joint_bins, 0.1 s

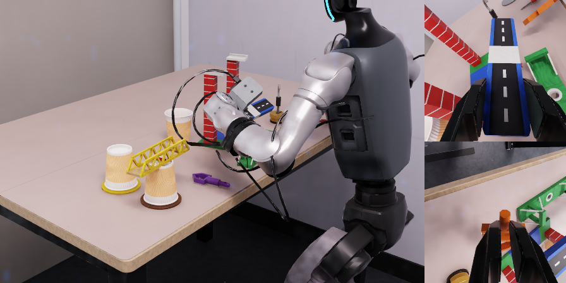R joints -6 -59 -4 -32 -15 -53 72, 160 -122 72, 12 50 -86, 14 85 51, 9. L joints -18 51 -7 -18 -13 -4 -60, 248 53 99, 23 -90 -37, -86 -1 -51, 36. Camera -489 1169 564, 55 -75 -37, -80 -60 1

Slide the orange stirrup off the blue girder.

120 129 134 124 115 118 131 0 128 128 128 128 128 128 128 75
